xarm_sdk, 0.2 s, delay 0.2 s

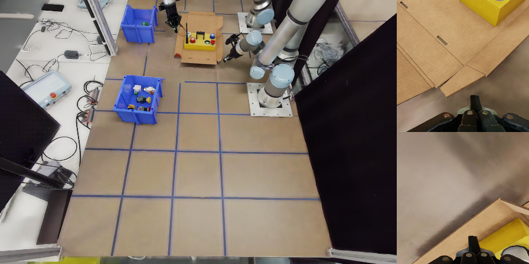R 597 -145 82, -19 31 -93, -74 -67 -7, 0. L 259 76 38, 38 -35 -85, -73 -68 -5, 0. Camera 465 1133 1020, -3 -46 -89, -100 -1 3
right.set_servo_cartesian([597.1, -145.2, 82.3, -176.0, 20.8, -46.4])
right.set_gripper_position(0)
left.set_servo_cartesian([258.7, 76.0, 37.6, -176.9, -31.2, -48.4])
left.set_gripper_position(4)

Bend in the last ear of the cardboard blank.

right.set_servo_cartesian([604.6, -119.7, 77.6, -176.3, 17.7, -32.2])
right.set_gripper_position(1)
left.set_servo_cartesian([275.7, 85.5, 42.1, -176.9, -31.2, -48.5])
left.set_gripper_position(0)
